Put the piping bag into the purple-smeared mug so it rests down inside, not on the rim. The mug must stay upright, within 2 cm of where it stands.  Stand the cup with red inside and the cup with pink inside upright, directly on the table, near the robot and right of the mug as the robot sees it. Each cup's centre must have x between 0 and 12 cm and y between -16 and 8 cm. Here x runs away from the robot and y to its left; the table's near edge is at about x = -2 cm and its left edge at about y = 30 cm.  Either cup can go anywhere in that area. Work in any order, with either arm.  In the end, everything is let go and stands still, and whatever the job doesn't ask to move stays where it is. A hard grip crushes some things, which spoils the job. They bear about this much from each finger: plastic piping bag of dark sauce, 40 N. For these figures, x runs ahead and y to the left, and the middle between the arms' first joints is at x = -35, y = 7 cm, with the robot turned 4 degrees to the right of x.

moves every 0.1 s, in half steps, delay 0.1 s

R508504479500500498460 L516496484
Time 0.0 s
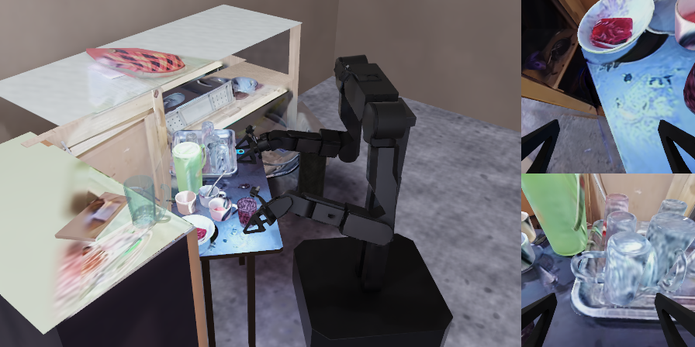C534 R474782702408537491489497599099e593779724 L488785587423563493523538590099e599773568

R517506457498500496460 L529490469
R525508430497500494462 L537486452
R533512417497500494482 L537484452
R532512421495500493500 L530482465
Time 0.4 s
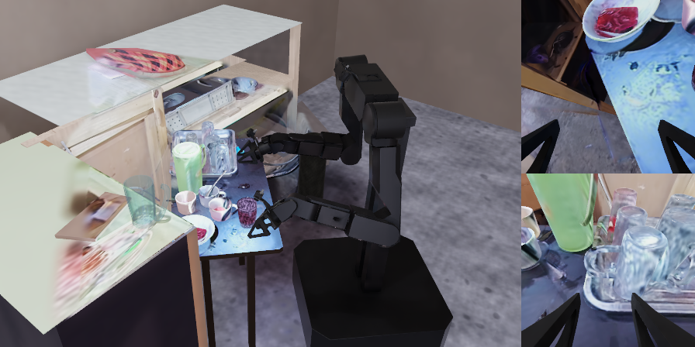C534 R476784695409540493491497600049e594780719 L493785581424565493524537590099e603771564

R530514429495500493500 L518484480
R525510438496500496500e506502481 L509490493
R522512444498498496500e501500494 L502490502
R519512450501496494500 L502490502
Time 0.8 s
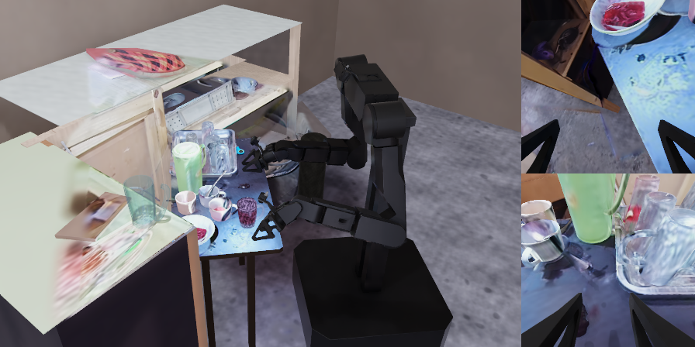C534 R481786683410543493492500600047e597781711 L496784577424564493523538590099e607769562

R515512471 L502490502
R513518475e499500506 L502490502
R510522477e494500515 L502494500
R510526479500496496500
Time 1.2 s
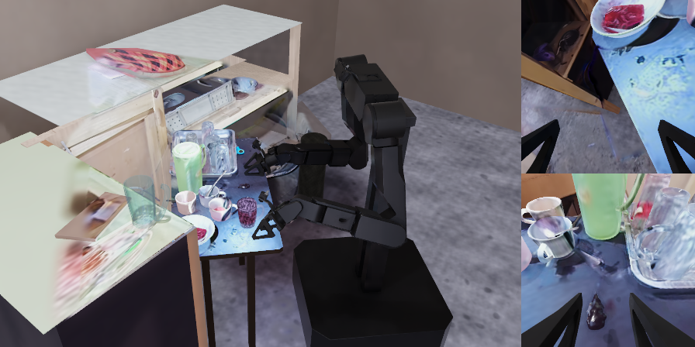C534 R483787677411544493493500600047e597781710 L496783578423564493523538589099e607769562

R507524493
R507524493
R509526489501498494500e492500519
R509526487501498494500e490500523
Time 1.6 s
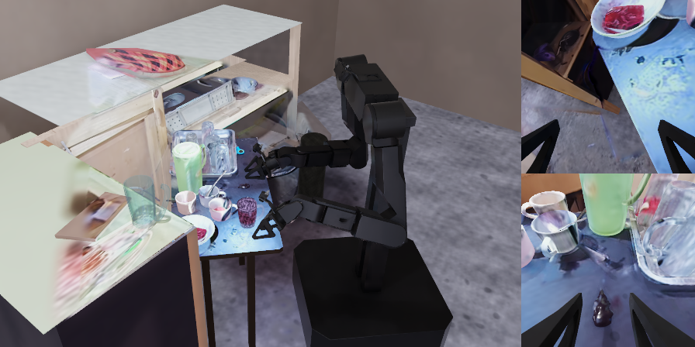C534 R484790676411545494493500600047e596781711 L496783578423563493523538590099e607769562

R505516488
R502510498
R502506498
R502506498
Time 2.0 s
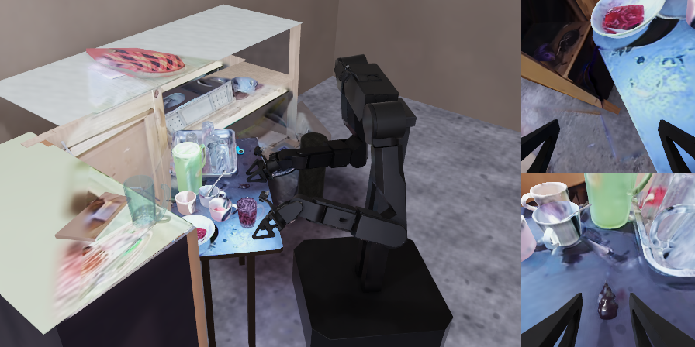C534 R485792674412546493492500600047e595781713 L496783578423563493523538590099e607769562

R500504498
R500504498
R500506500
R500504502
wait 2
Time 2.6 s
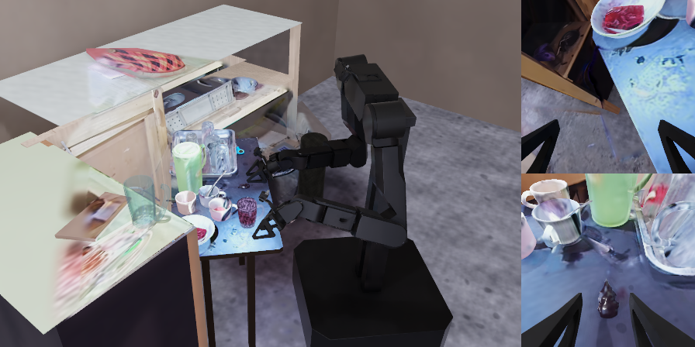C534 R486793674412547493492500600047e595781713 L496783578423563493523538590099e607769562

hold
R496514502
R492528503
R493534505
R493528505500502498496
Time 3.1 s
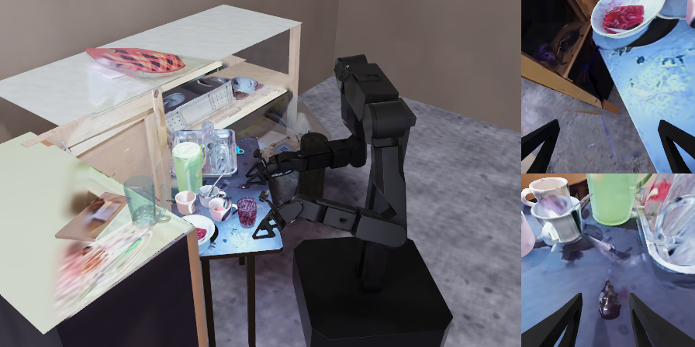C534 R485796674412546492491501600047e595781714 L496783578423563493523538590099e607769562

R496520504e486500515
R496518504e486500517
R496516500
R496516498
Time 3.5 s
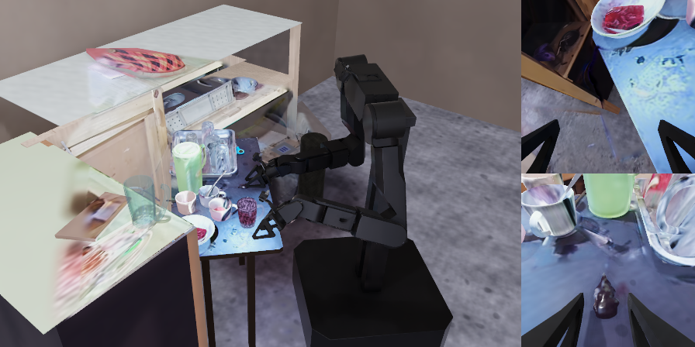C534 R484800675412547493492501600044e593780716 L496783578423563493523538590099e607769562

R496516498
R496512498
R498506498500500500495
R498500498500500500495e493500505
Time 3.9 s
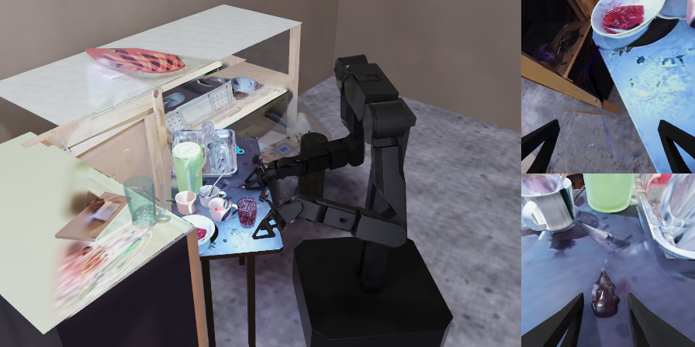C534 R484803675412547493492500600043e593780716 L496783578423563493523538590099e607769562

R498498498500500500495e493500505
R496496500500498502495
R496498502500500502495
R498498502500502500495
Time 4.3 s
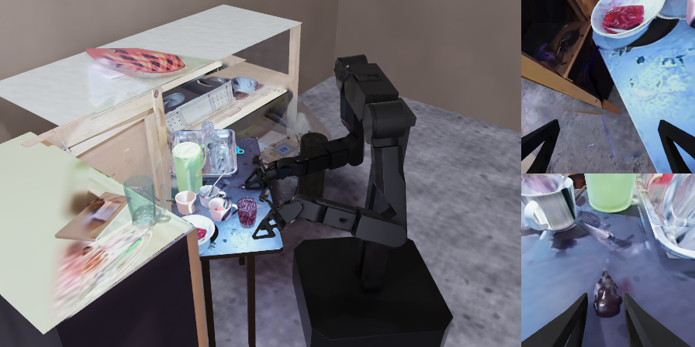C534 R484803674412547492492501600035e593780717 L496783578423563493523538590099e607769562

R498500500500500500495
R498498500500500500495
R500500500500500500495
R500500500500500500495
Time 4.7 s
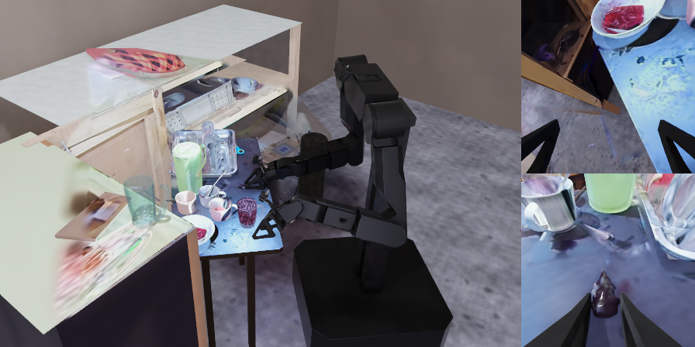C534 R484803674412547492492501600029e592780717 L496783578423563493523538590099e607769562

R500500500500500500495
R500500500500500500495
R500500500500500500508
hold
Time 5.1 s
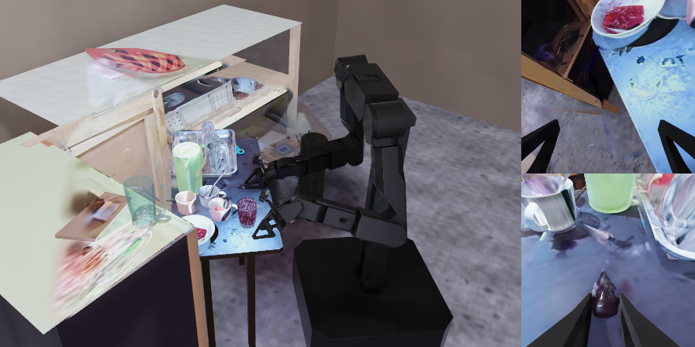C534 R484803674412547492492501600027e592780717 L496783578423563493523538590099e607769562

hold
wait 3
R500478498502496496500
R500456496507492493500
R501436486511484489500
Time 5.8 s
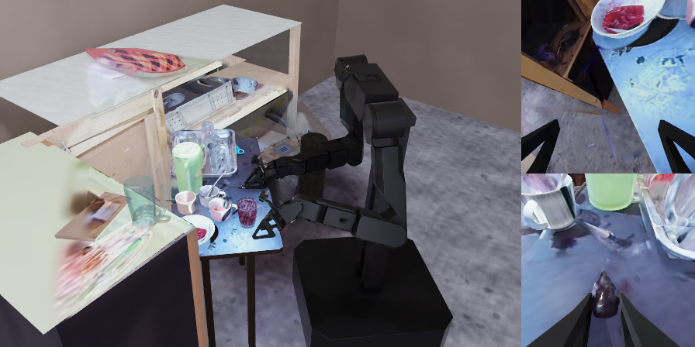C534 R484802675414551492491500600027e591780717 L496783578423563493523538590099e607769562

R497422472513476487500
R492414459513474489500
R492418457515474490500
R497428449516472486500
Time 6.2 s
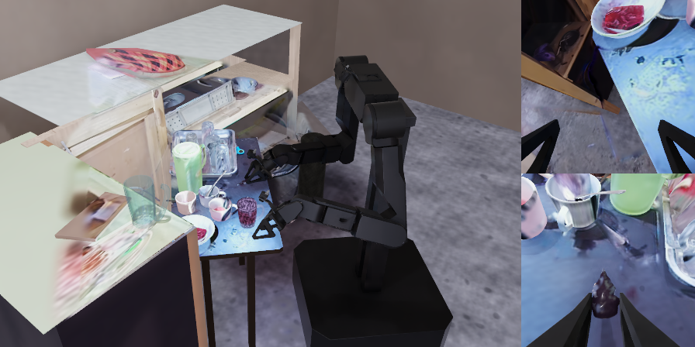C534 R485792669425565485474492596027e582780721 L496783578423563493523538590099e607769562

R497432449516472486500
R495436447514474485500
R500442442514474483500
R501446436512472483500
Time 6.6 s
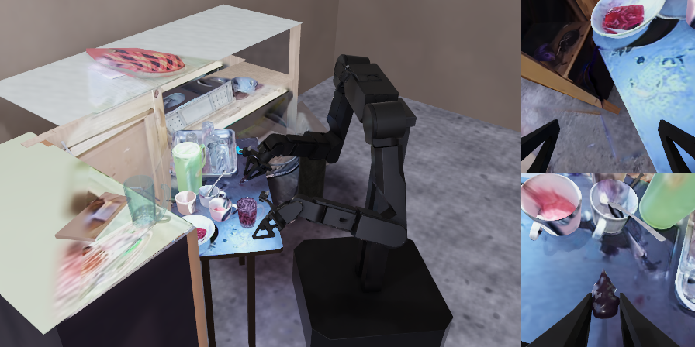C534 R485782660439578482455485588027e566777719 L496783578423563493523538590099e607769562

R502448428510472483500
R502456426512474481500
R504464426514472479500
R494476463538466484500e244264564
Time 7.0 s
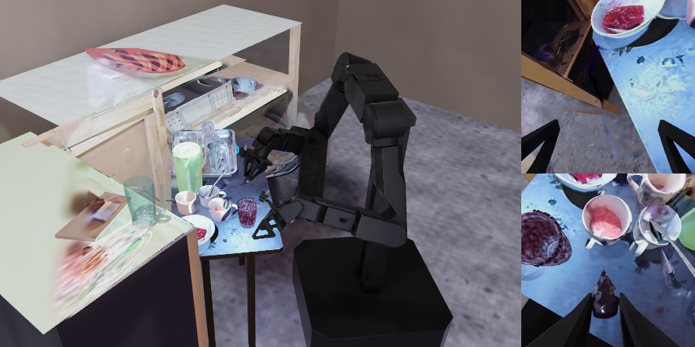C534 R488772643456586472437493578027e542766717 L496783578423563493523538590099e607769562

R489484471540470482500e317292499
R491480449532470485500
R510488429520472478500
R512494425518474478500
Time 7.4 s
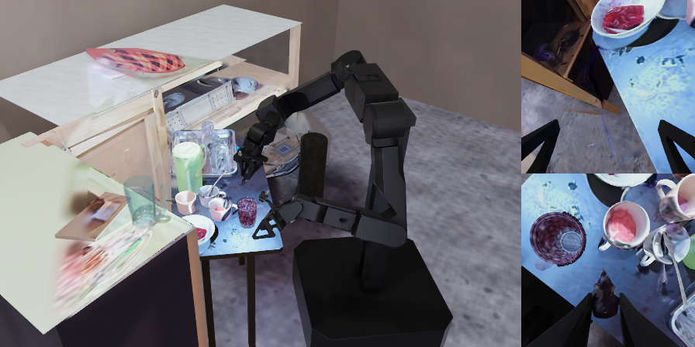C534 R486767635474595484421489560027e508730720 L496783578423563493523538590099e607769562

R499488432518476484500
R495490455511486491500
R498502464509490491500e483448450
R506508464510486485500e485450448
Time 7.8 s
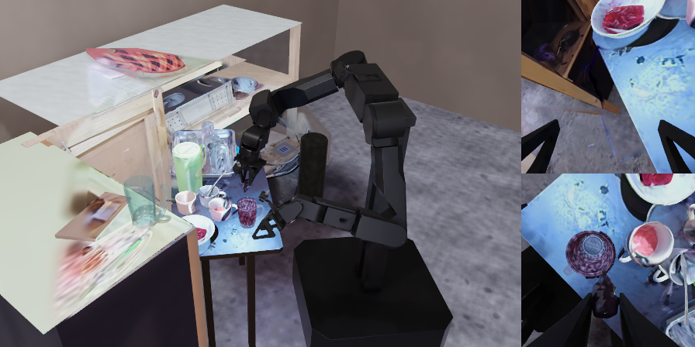C534 R488765624488599490412494547027e501718706 L496783578423563493523538590099e607769562

R496502463513486493500
R500496460507490493500
R507508473505492492500e496466459
R504514482505496494500e495462469
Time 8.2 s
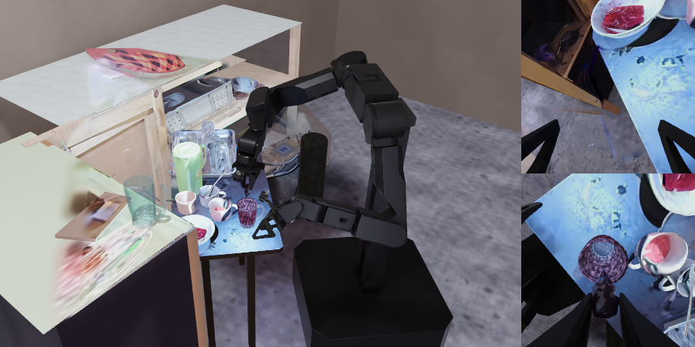C534 R488766618496600495408499539027e500711699 L496783578423563493523538590099e607769562

R495510491508494501500
R504514484502494496500
R510516481503494494500e499474470
R510518483503496494500e500464466
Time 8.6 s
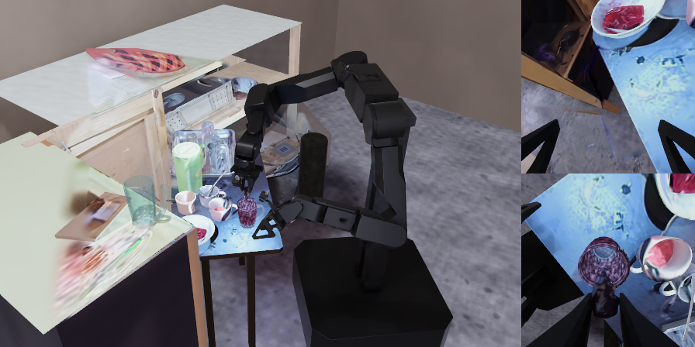C534 R488769617499600498407500536027e499706695 L496783578423563493523538590099e607769562

R499506490506494503500
R503502490
R507502493
R509502493
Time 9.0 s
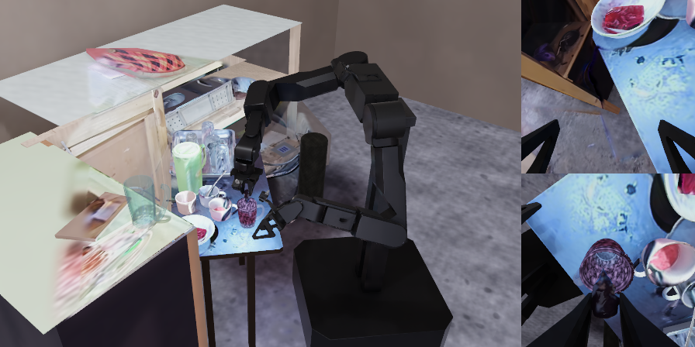C534 R487770616500600500406500535027e499702692 L496783578423563493523538590099e607769562

R509502491
R509502491
R509502493
R506502497
hold
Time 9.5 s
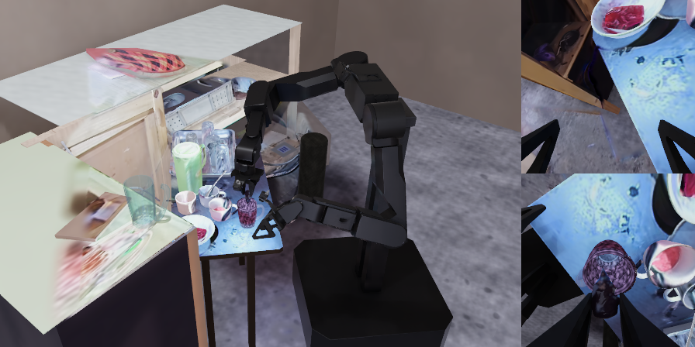C534 R488770615500600500406500534027e499703691 L496783578423563493523538590099e607769562

hold
R500520502
R496538504
R495552506
R497550506e504504484
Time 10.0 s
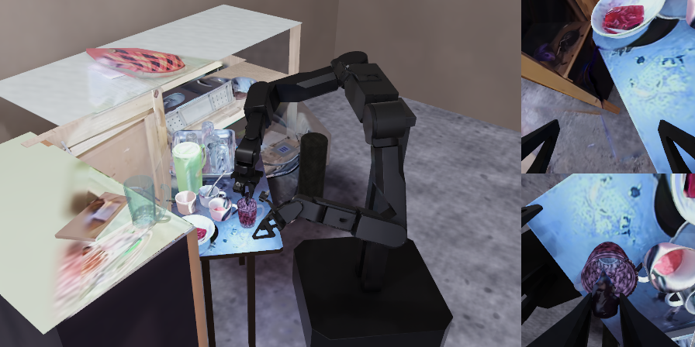C534 R488774615500600499406501534027e499704690 L496783578423563493523538590099e607769562

R498540502e502494482
R496520504
R490508499
R492510499
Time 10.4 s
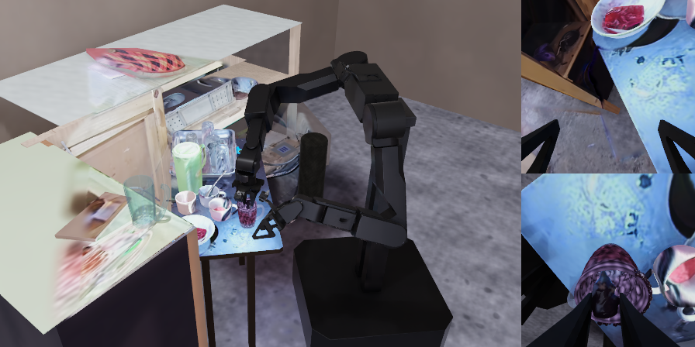C534 R489782616502600500406501534027e500705688 L496783578423563493523538590099e607769562

R494514499
R496516500e501494490
R498520500e501494488
R498518502
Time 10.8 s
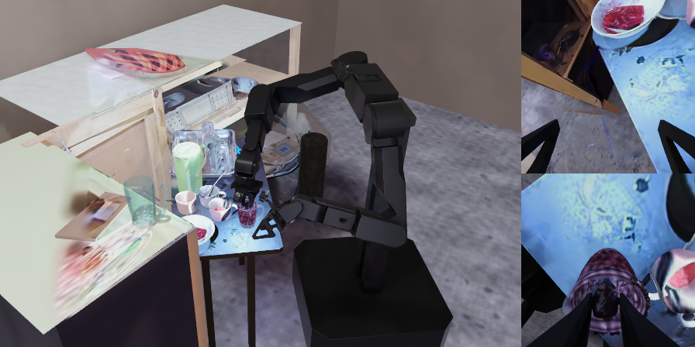C534 R488784615501600499406501534027e500705687 L496783578423563493523538590099e607769562

R494508499
R494504501
R496502502
R496500502
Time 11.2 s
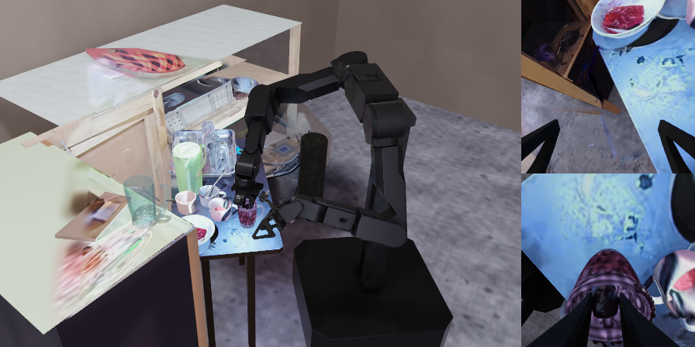C534 R488786615501600500406501534027e500705686 L496783578423563493523538590099e607769562

hold
hold
R498500500500500502514
R498500502500500502505
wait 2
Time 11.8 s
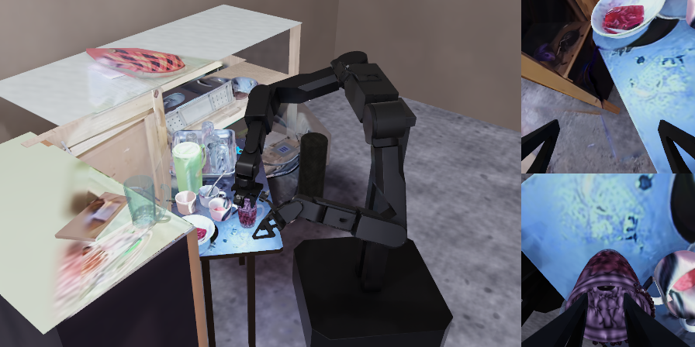C534 R488786615500600500406501534034e500705686 L496783578423563493523538590099e607769562

hold
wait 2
R500480500
R500460498
R479444504492496499500
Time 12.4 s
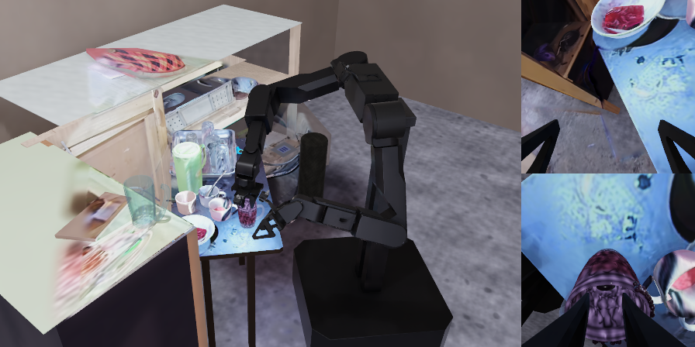C534 R488785615500600500406500534032e500704687 L496783578423563493523538590099e607769562

R452442515484496500500
R426466530482498502500
R420490536482498502500
R422502530484500502500
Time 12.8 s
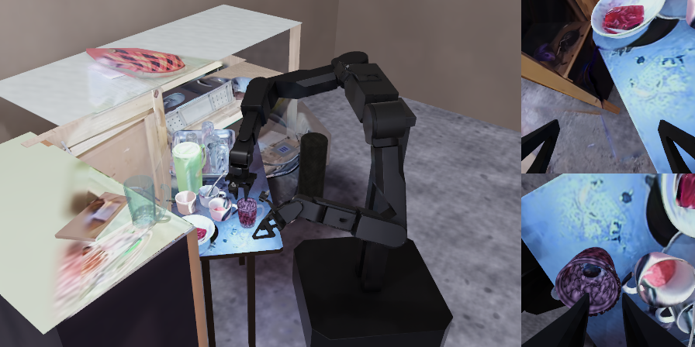C534 R481777617500600490404502526032e498700693 L496783578423563493523538590099e607769562

R420504532486500503500
R416508533484500502500
R418510534484502502500
R424516538486502501500
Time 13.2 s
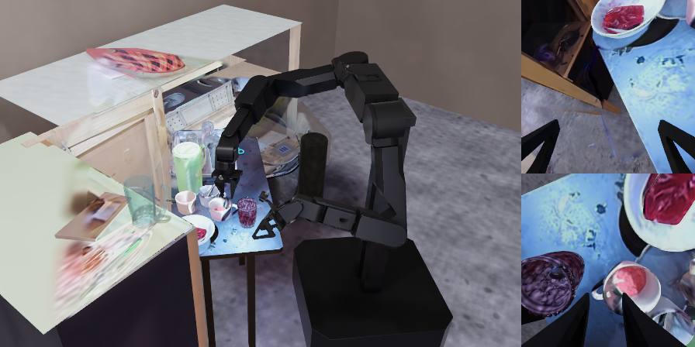C534 R468777621499597478402503520032e498700697 L496783578423563493523538590099e607769562

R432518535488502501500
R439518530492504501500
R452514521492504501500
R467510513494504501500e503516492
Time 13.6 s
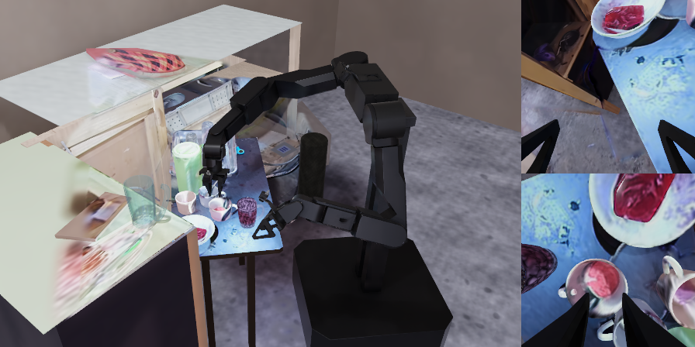C534 R456780627499595470402504518032e498702697 L496783578423563493523538590099e607769562

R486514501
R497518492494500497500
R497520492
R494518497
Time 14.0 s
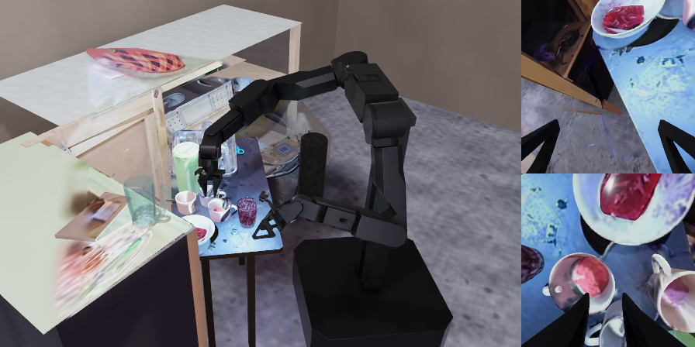C534 R453783628498594467402504517032e498704696 L496783578423563493523538590099e607769562

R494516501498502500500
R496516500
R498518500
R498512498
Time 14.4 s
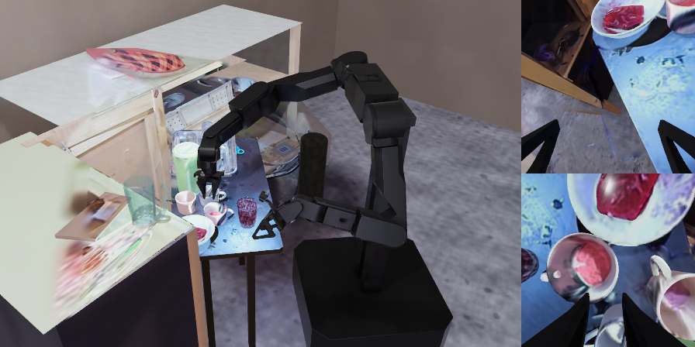C534 R451785628498594465402504518032e499706694 L496783578423563493523538590099e607769562

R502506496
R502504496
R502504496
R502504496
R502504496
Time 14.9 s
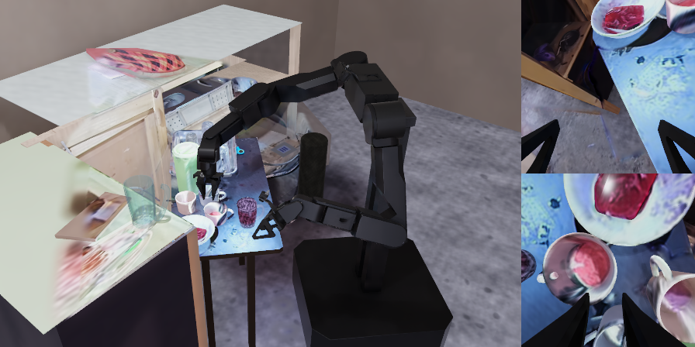C534 R451786628498594465402504518032e499706693 L496783578423563493523538590099e607769562

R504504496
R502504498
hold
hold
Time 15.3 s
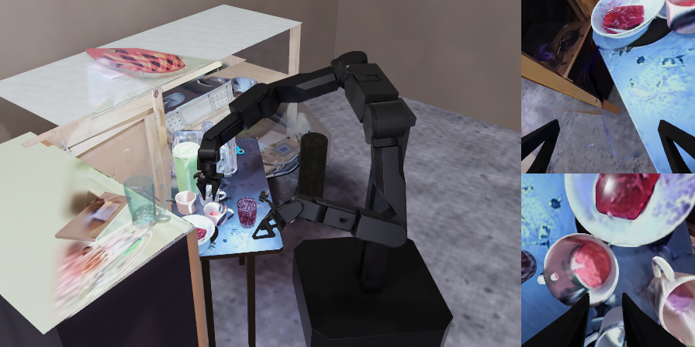C534 R451786628498594465402505518032e499707693 L496783578423563493523538590099e607769562

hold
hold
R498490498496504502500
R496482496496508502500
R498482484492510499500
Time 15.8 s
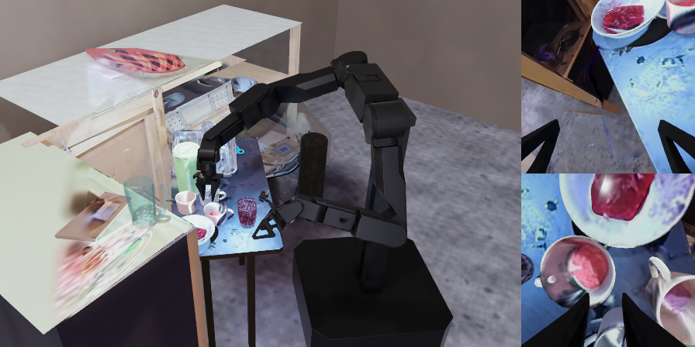C534 R451786627496594465402504520032e499707693 L496783578423563493523538590099e607769562

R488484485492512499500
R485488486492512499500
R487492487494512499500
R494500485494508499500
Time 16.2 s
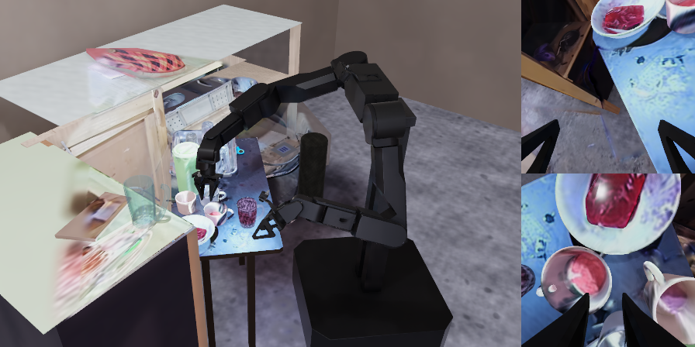C534 R449784625493593463404504527032e499707693 L496783578423563493523538590099e607769562

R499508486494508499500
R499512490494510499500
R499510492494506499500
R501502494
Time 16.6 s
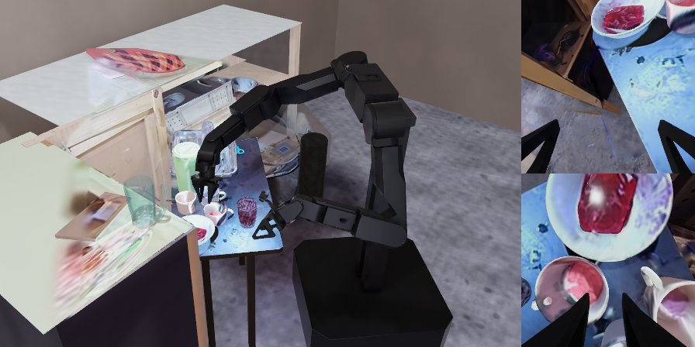C534 R448786623491592461405504532032e500708692 L496783578423563493523538590099e607769562

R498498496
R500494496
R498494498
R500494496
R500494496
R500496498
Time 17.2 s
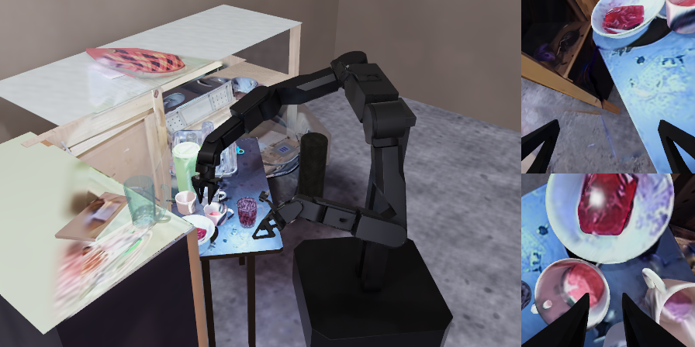C534 R448787623491591460406505533032e500709692 L496783578423563493523538590099e607769562

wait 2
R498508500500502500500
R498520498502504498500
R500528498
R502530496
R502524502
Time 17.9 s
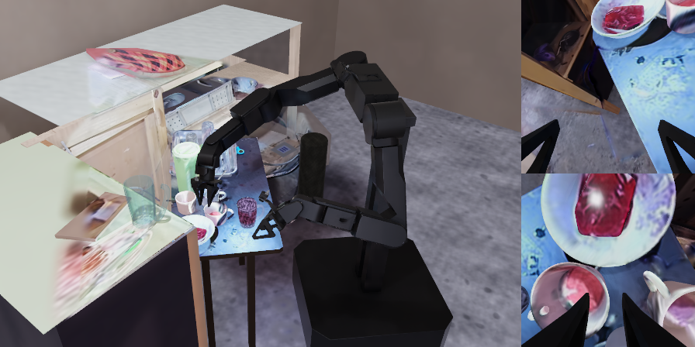C534 R448789622491591460406506534032e501710690 L496783578423563493523538590099e607769562

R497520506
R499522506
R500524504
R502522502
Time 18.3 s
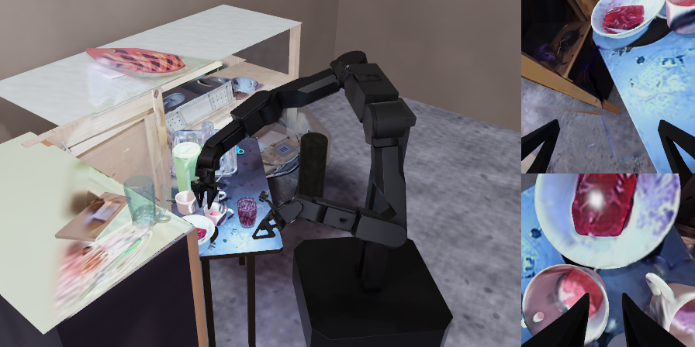C534 R448792622491591459406506535032e501712688 L496783577423563493523538590099e607769562

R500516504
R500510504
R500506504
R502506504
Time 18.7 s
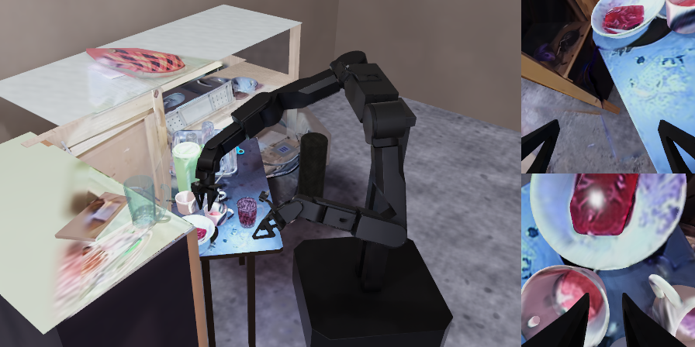C534 R448793622491591459407506535032e502713686 L496783577423563493523538590099e607769562

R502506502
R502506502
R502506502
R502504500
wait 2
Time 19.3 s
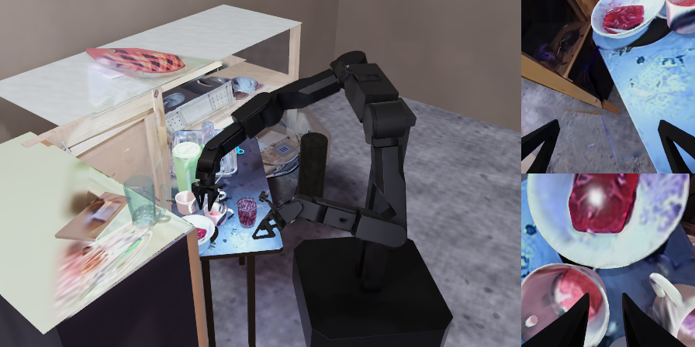C534 R448794622491591460406506535032e502713686 L496783577423563493523538590099e607769562

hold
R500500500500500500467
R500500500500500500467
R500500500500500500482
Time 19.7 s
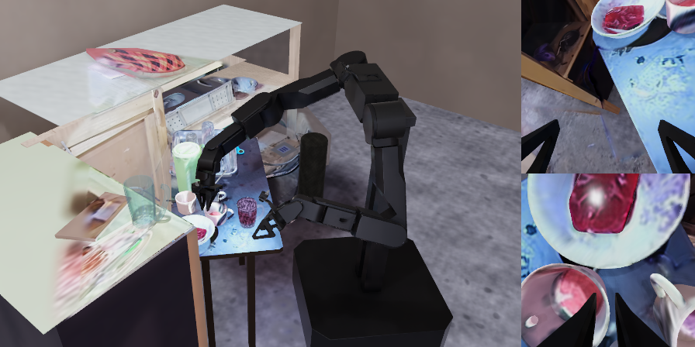C534 R448794622491591460406506535012e502713686 L496783577423563493523538590099e607769562

R500500500500500500494
R500500500500500500494
R500500500500500500494
R502476502
R502452502
